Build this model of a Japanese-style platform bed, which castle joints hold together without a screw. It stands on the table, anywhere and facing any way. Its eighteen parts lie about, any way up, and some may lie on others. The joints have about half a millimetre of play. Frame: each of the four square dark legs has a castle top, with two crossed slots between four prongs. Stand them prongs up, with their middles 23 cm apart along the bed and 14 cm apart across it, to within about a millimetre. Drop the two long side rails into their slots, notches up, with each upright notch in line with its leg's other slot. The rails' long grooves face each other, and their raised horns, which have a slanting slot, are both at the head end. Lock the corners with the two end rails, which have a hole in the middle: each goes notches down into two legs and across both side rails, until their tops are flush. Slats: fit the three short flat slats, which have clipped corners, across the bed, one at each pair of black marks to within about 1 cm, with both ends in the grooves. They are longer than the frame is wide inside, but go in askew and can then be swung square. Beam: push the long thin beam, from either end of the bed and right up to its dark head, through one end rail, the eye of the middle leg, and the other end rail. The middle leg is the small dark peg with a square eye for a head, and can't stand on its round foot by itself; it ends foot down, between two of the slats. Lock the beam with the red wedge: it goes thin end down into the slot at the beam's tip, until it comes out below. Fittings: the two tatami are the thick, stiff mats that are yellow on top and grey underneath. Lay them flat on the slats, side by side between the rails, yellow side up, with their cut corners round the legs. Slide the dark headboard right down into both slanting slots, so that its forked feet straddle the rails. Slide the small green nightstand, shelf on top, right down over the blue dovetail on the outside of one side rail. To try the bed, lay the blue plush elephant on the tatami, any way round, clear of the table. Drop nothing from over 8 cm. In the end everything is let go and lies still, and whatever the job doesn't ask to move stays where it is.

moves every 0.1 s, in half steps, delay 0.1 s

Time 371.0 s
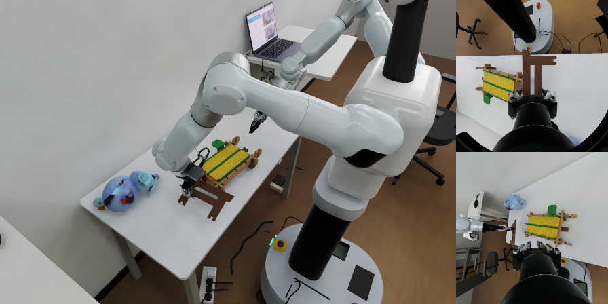C542 R523681482449576459536562570024e627570544 L471711434518593533451538422068e499568379

Re515530512 L543466558516500492490
Re520536515 L527478537510500493490
L528480534508498494490e506488513
L536474546512498492490e507486514
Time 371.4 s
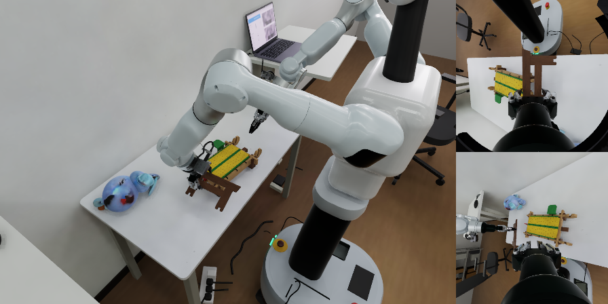C542 R523682482449576460537562570024e629573546 L477707442522589540453546424068e500566378

L544468555514500493490
Re517532510 L527480533509500496490
Re518536512 L529480536508500494490
L536474546512498492490
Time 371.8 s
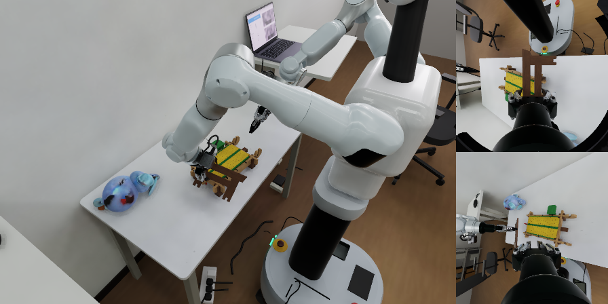C542 R522681482449576460536561570024e630575546 L483702450526585546456553428068e501564380

L545466559516500492490
L529480536509500496490
Re513528508 L529486536508500494490
Re514532510 L537484548512500492490
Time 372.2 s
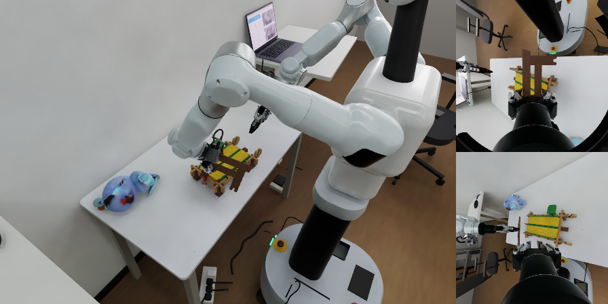C542 R523682483449576460537561570024e631578547 L489698459529580553459560432068e501564380

L548480561515500490490
L532490536510500493490
L533492535510500493490
Re509524506 L538492546513498494490
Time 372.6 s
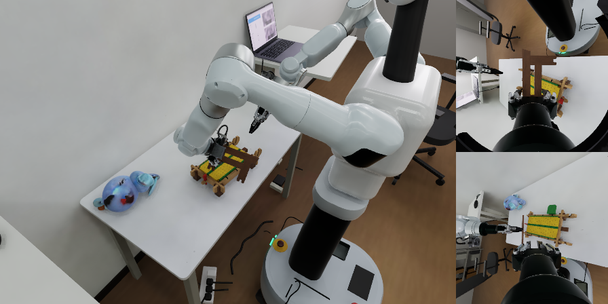C542 R523682482449576460537562570024e633581548 L496695468533574559462568437068e500566381

Re512528507 L545488552513498491490
L536492539510500493490
L526494531508500494490
L525494527507500496490
